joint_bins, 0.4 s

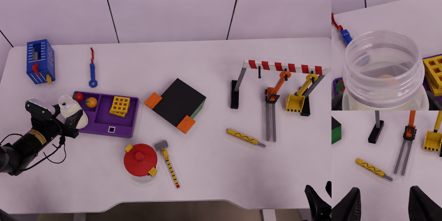R joints 1 0 -29 4 64 -6, 99 -284 261, 86 12 -50, 12 -99 -2, 35. L joints 23 105 -28 57 -55 -17, 371 303 100, 81 -40 -43, -44 -90 0, 53. Camera -6 7 850, 44 2 -90, -1 -100 -3

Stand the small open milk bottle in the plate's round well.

128 128 128 128 128 128 92 127 133 129 122 128 136 109
